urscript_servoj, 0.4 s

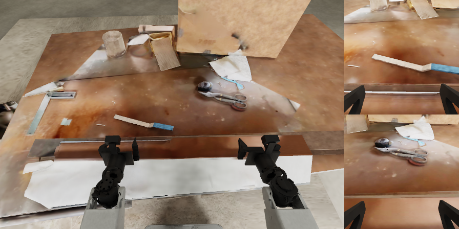R joints 31 -4 -3 127 -5 -27 0, 441 -248 183, 93 -1 -37, -1 -100 -1, 89. L joints -31 3 3 -126 4 26 0, 449 249 182, 93 2 -36, 1 -100 -1, 89. Torso joints -275. Base. Camera 164 57 787, 56 0 -83, -1 -100 -1
servoj([0.5485, -0.0645, -0.0504, 2.2108, -0.0902, -0.4695, -0.0077]) # right
rq_move(2) # right
servoj([-0.5325, 0.0573, 0.0478, -2.1933, 0.0648, 0.4549, -0.0087]) # left
rq_move(3) # left
set_torso([-0.275])
set_base([0.000, 0.000, 0.0000])

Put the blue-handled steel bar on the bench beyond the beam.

set_base([0.011, -0.016, 0.0017])
